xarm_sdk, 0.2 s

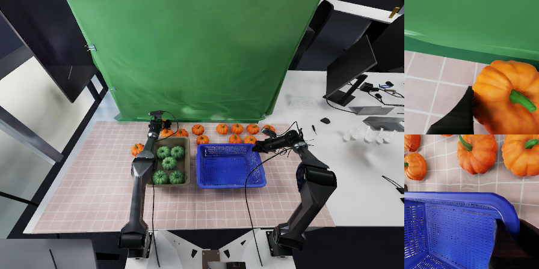R 428 -272 92, 25 52 -82, 1 -85 -53, 19. L 673 309 27, 67 10 -73, 17 -99 1, 74. Camera -68 57 852, 62 -3 -78, -1 -100 3
right.set_servo_cartesian([428.3, -272.0, 92.0, -147.1, -12.6, -7.3])
right.set_gripper_position(158)
left.set_servo_cartesian([672.7, 308.8, 26.9, 179.0, -43.0, 10.3])
left.set_gripper_position(634)

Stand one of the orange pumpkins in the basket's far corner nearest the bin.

right.set_gripper_position(112)
left.set_servo_cartesian([665.8, 304.6, 52.6, 178.8, -43.3, 11.0])
left.set_gripper_position(587)
